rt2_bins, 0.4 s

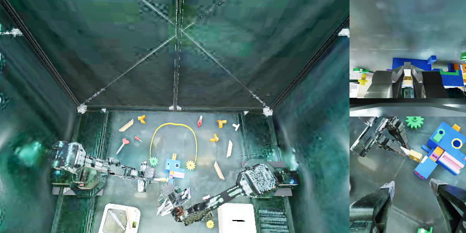R -98 31 146, 55 34 -77, 53 -85 0, 48. L -15 94 42, -6 -79 -61, 100 -5 -3, 10. Camera -226 20 1231, 44 -2 -90, 1 -100 2

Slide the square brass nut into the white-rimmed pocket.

0 128 128 128 128 128 128 17 128 130 128 127 127 128 255
